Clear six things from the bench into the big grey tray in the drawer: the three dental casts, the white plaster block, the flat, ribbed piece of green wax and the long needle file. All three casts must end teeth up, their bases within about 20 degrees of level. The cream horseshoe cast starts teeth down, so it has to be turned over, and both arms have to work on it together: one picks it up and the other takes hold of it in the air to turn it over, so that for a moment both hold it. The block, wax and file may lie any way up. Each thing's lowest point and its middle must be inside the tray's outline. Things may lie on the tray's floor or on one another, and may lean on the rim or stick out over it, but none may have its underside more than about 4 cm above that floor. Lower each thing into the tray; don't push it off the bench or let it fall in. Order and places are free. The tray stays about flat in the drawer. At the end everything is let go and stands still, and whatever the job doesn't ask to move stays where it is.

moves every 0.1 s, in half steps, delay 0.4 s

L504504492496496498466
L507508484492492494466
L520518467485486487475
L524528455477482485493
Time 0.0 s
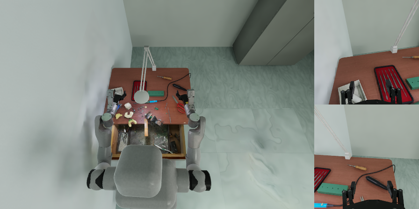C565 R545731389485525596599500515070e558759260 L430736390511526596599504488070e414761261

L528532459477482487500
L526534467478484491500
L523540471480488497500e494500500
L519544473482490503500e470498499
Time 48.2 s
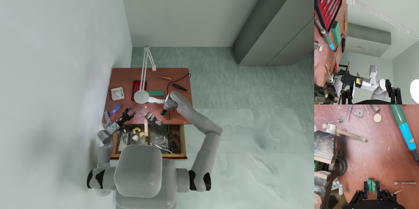C565 R509778363476597506531501595017e581710305 L457744354568496573480403514069e418763230

hold
hold
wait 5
R509500486500498500500
R519500475500494500500
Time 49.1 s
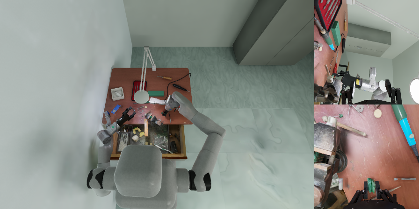C565 R511778363476597507530500595017e584709304 L457744354568496573480403514069e418763230

R536502450500490502500
R547506428500488502500
R543512406500488500500
R531516393500488500500
R507538388500488500500
R493558394500490498500
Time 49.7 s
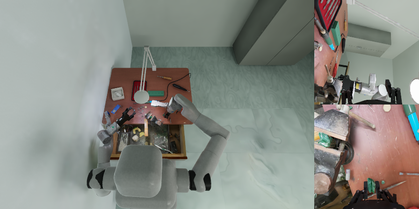C565 R515777356475597506525500597017e590708300 L457744354568496573480403514069e418763230

R479580399498490498500
R476592409498490498500
R476606417498492500500
R474610423498490502500
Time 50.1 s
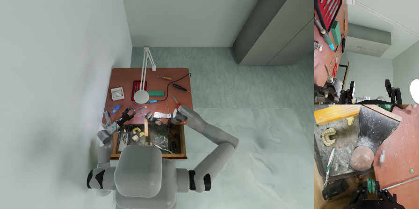C565 R519782337475597506516498599017e600710289 L457744354568496573480403514069e418763230

R479608435496492500500e483544485
R482602447496494500500e478540491
R488580465
R493564476
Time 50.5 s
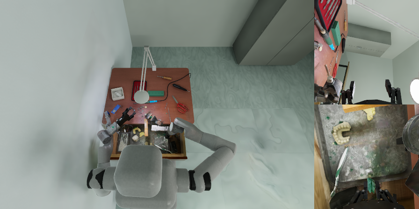C565 R515799322475597506510496599017e600720283 L457744354568496573480403514069e418763230

R497542488
R498530492
R500516498
R500508498
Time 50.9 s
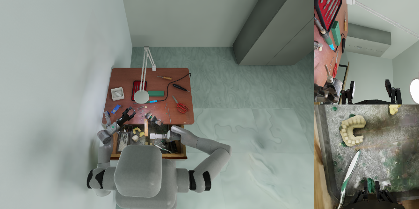C565 R512817314474597504506498600017e597727281 L457744354568496573480403514069e418763230

hold
hold
R500502500502498498514
R500502500502498498512
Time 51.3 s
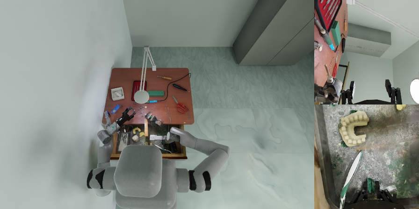C565 R511821312474597503506498600017e595729280 L457744354568496573480403514069e418763230

R500502500500500500509
hold
hold
hold
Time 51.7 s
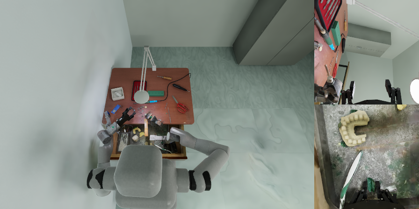C565 R511822312475597504506498600023e595729280 L457744354568496573480403514069e418763230

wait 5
R502482500500502500500
R506466502502504502500
R515440517506516508500
R525424529509530514500
R532424534513540519500
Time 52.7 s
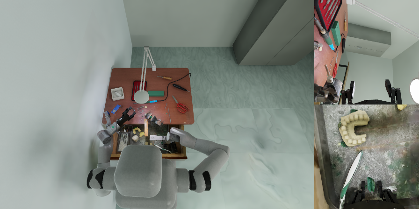C565 R511821312475597504506498600028e596729280 L457744354568496573480403514069e418763230

R537430532513546521500
R537436532511546519500
R534440534511546519500
R528440537511546517500
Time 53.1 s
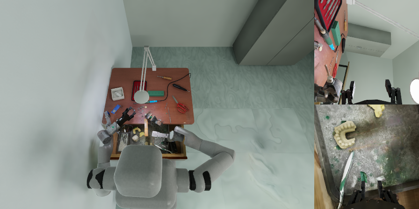C565 R514809317468594513521494598028e602726274 L457744354568496573480403514069e418763230

R526440537511546515500
R520442541509544514500
R516444545507544514500e489522483
R510448553505542512500e478534499
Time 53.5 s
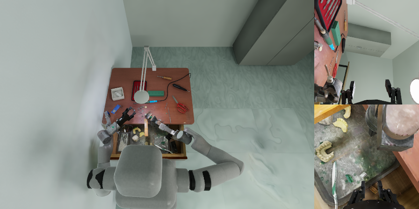C565 R520795326463586534553490584028e608724260 L457744354568496573480403514069e418763230

R505446560508542510500
R501452566505542512500
R497458566505540514500e449552530
R497466564503536514500e458534540
